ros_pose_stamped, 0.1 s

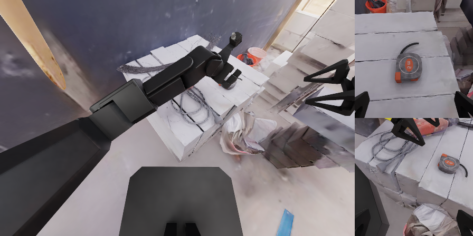R 452 -360 776, 38 73 -57, 89 -46 0, 99. L 599 -167 714, 44 -68 -58, -84 -55 1, 98. Base. Camera 218 23 1009, 50 0 -87, 0 -100 1
right_pose: {position: {x: 0.4522, y: -0.3604, z: 0.7760}, orientation: {x: -0.759, y: -0.459, z: -0.393, w: 0.241}}
right_gripper: {position: 0.0987}
left_pose: {position: {x: 0.5995, y: -0.1674, z: 0.7144}, orientation: {x: 0.784, y: -0.421, z: 0.400, w: 0.221}}
left_gripper: {position: 0.0980}
base: {forward: 0.0000, left: 0.0000, turn_left: 0.000}

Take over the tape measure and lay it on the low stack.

right_pose: {position: {x: 0.4522, y: -0.3604, z: 0.7758}, orientation: {x: -0.760, y: -0.459, z: -0.393, w: 0.240}}
right_gripper: {position: 0.0994}
left_pose: {position: {x: 0.6007, y: -0.1666, z: 0.7176}, orientation: {x: 0.783, y: -0.421, z: 0.402, w: 0.220}}
left_gripper: {position: 0.0995}
